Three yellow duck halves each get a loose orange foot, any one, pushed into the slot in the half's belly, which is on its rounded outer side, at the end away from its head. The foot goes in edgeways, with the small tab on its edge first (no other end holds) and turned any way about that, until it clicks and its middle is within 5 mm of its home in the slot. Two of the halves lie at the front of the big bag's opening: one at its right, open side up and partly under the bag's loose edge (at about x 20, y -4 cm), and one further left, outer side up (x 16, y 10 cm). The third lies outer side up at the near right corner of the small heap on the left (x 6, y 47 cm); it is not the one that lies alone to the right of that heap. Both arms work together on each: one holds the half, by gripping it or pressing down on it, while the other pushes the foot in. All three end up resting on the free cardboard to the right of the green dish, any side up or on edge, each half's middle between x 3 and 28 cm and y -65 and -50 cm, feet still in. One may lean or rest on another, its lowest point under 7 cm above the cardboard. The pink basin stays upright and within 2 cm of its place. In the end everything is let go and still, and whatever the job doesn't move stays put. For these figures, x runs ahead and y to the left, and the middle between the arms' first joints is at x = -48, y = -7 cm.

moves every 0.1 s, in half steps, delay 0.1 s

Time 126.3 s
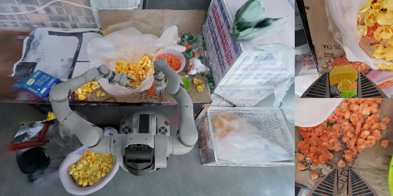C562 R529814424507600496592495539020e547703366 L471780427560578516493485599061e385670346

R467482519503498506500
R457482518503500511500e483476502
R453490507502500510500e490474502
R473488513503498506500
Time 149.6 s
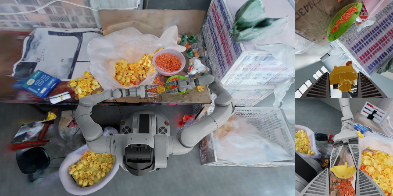C562 R532767411411546504483459590057e608699332 L524773412599506512494435576060e403716357

hold
hold
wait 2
R492500498
R488498498
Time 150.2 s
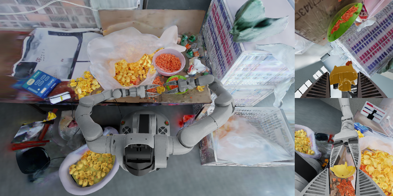C562 R532767410411546504483459590057e608699332 L524773412599506512494435576060e403716357

R487492500
R489496499
R493496501
R493496501
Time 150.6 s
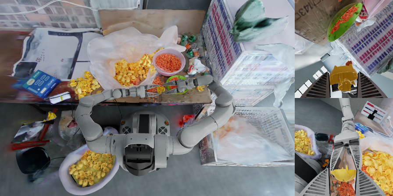C562 R530767410411546504483459590057e609698331 L524773412599506512494435576060e403716357

R491498500
R489496499
R493496501
R498498504499500502474
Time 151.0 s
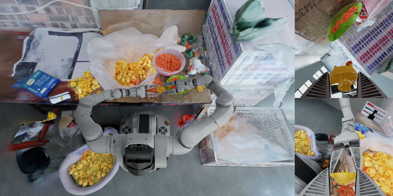C562 R528766409411546504483459590057e609698331 L524773412599506513494435576060e403716357

R499500502499500502474
R498498499499500502489
R498498499499500502491
R496498498500500500491
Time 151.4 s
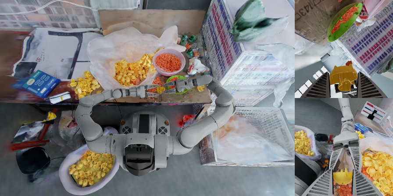C562 R528767410411546504483460590041e609698331 L524773412599506512494435576060e403716357

R498498499500500500491
hold
hold
hold
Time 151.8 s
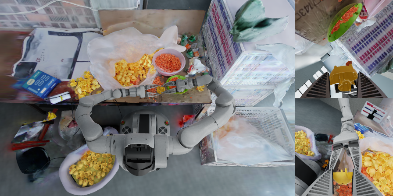C562 R528767410411546504483460590041e609698331 L524773412599506512494435576060e403716357

hold
L500498500500500500518
L500500500500500500518
L500500500500500500514
hold
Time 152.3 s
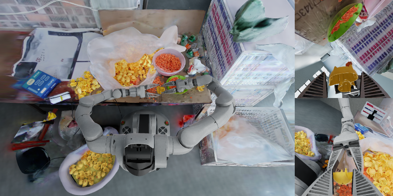C562 R528766409411546504483460590041e609698331 L524773412599506513494435576075e403716357

hold
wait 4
L487498500
L472498497
R543502505504504484490 L447498492
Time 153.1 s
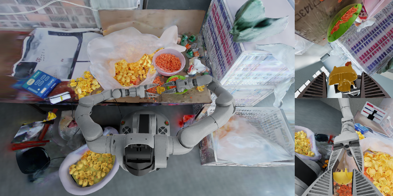C562 R528766409411546504483460590041e609697330 L522773412599506513494435576075e402716357

R588504509509506466490 L428498486
R605498520515510456490 L444500490
R602500521518512450490 L469500495
R600498522517512448490 L482500495
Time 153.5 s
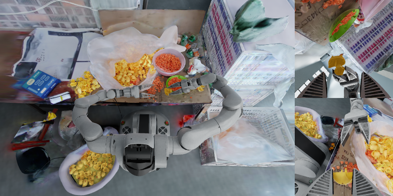C562 R545771408427567508475462589041e613689323 L512772411599506513494435576075e397715354

R598496525517510448490 L481502497
R597500522517508448490 L481502497e484506487
R598506521516508445490 L480500499e482506486
R596508520514508444490 L480508494
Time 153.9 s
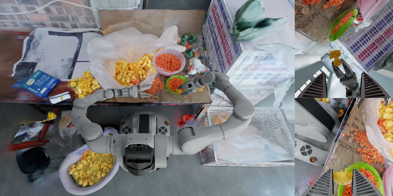C562 R567776409459589518466466588041e616681313 L509772410599506512494435576075e395715353

R594508519513508446490e502492483 L480506494
R595516517511506445490e500494500 L481498497
R592526511509508446490 L481498497
R593540509506508442490 L481500497
